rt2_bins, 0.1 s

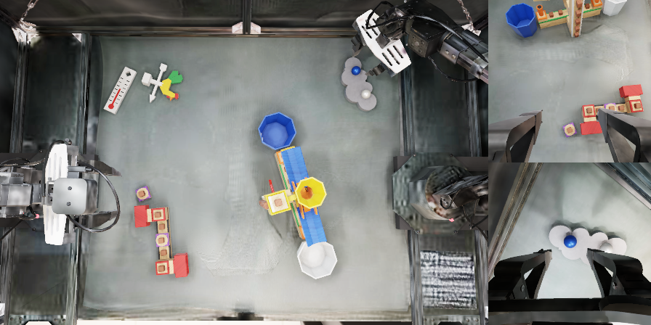R 323 -291 71, 0 0 -100, -84 -55 0, 47. L -6 236 271, 0 -57 -82, -100 -1 0, 58. Camera -8 10 864, 10 -1 -100, 1 -100 1

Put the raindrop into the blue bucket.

0 126 127 122 127 130 128 58 128 128 128 128 128 128 9
